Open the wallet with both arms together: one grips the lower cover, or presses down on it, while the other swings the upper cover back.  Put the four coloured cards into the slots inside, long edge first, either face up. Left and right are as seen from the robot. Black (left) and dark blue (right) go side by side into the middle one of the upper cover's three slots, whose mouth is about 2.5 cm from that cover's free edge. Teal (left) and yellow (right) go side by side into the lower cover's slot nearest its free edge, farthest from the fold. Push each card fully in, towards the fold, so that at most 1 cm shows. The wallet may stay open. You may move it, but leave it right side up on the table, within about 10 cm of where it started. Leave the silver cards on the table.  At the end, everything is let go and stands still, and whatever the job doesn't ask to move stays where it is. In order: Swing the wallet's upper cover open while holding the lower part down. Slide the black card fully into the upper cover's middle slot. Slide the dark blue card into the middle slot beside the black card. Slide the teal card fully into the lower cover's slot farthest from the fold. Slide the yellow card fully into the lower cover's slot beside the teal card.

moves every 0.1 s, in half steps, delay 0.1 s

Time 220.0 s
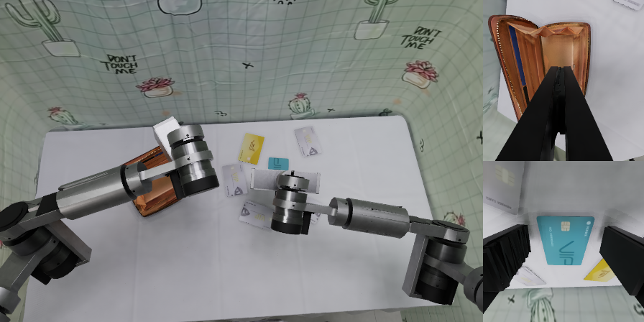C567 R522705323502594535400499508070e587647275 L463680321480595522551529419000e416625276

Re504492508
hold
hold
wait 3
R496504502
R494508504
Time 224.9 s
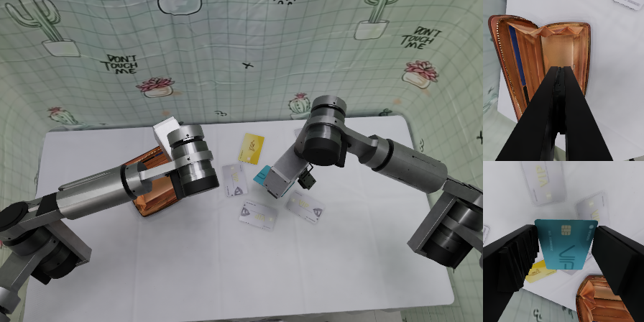C567 R521683312485599492442485420053e591631286 L463680321480595522551529419000e416625276

R491462486493460516500e509482510
R493462486495462516500e510482508
R493464486495466516500e508484508
R493468488495470516500e506488506
R495470490497476514500e506488506
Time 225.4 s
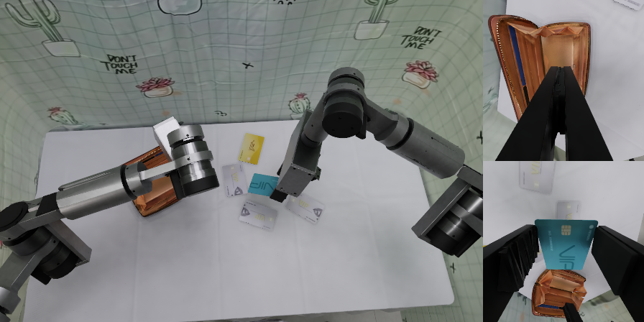C567 R519674308477595481473474407053e593627288 L463680321480595522551529419000e416625276

R494476492497480512500e504490504
R496482494498486508500e502492504
R498490498500494504500e502496502
Re500500500
hold
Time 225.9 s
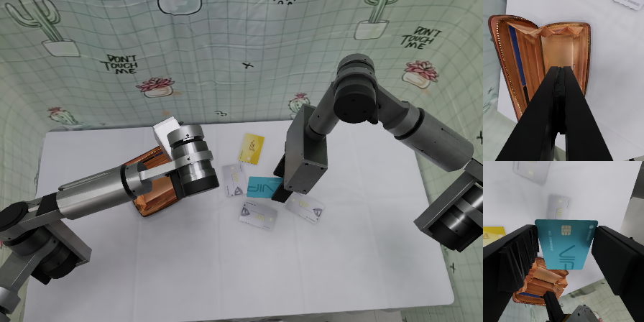C567 R518669306472593475487471405053e594625289 L463680321480595522551529419000e416625276

hold
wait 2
L508498494508506506500e508504496
L533490480527518519500e533510488
L568476455549532526500e557518477
L602460429561542521500e570524465
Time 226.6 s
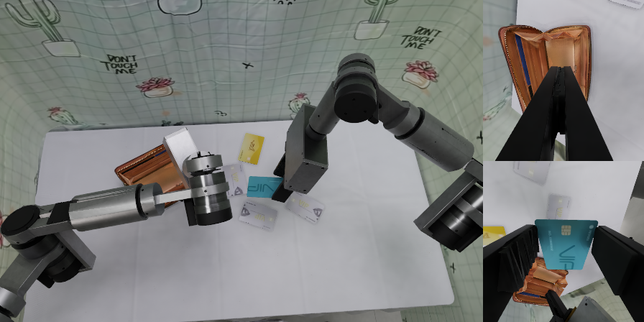C567 R518669306472593475488471405053e594625289 L468678318473588538539546421000e420627274

L619452404562548509500e572524460
L605458397548544498500e560520463
L568474425528528495500e537512474
L526492469510512498500e515504489
L504500494
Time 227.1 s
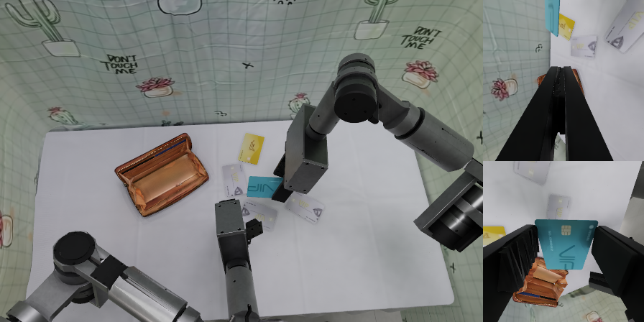C567 R518669306472593475488471405053e594625289 L492668297490562578512579440000e436632266

hold
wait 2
L508498502506502498500e504500498
L532496504522510497500e514502491
L558494497538520496500e525504483
L571492485544528496500e529506479
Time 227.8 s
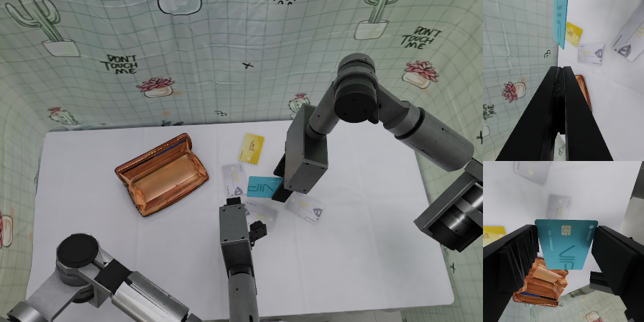C567 R518669306472593475488471405053e594625289 L498667297497548588511588453000e437632265

L569492477538528496500e527506481
L547496480524520497500e519504487
L516500491510508500500e506502494
hold
hold
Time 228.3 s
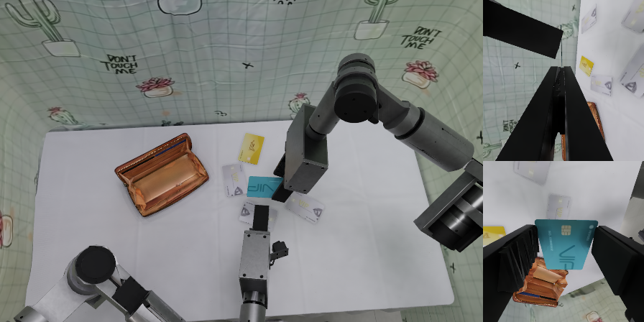C567 R518669306472593475488471405053e594625289 L508666294512530595506595469000e441633262

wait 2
L500502508500500500520
L499502516498500500520
L499502518
L499502516
L497502514
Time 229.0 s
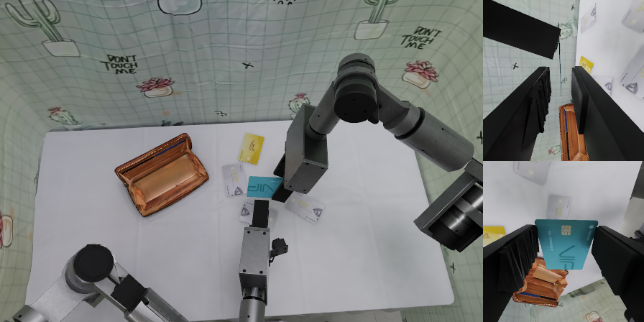C567 R518669306472593475488471405053e594625289 L508668296512531594506595468021e441633262

L497502512
L499502512
L500502510498498500500
L500502508
L500500508500500498495
